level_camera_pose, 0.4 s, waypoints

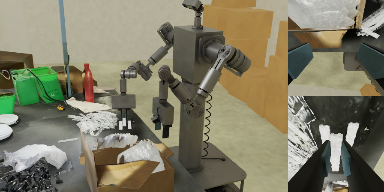R -128 835 1883, 2 98 -17, 100 0 8, 18. L 85 682 1375, -2 100 -2, -34 1 94, 82. Camera 876, 0 34 94, 100 0 0
R468709721502598483600500508018 L521670594498600498466501594082

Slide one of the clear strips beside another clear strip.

R474711723501599483600500507000
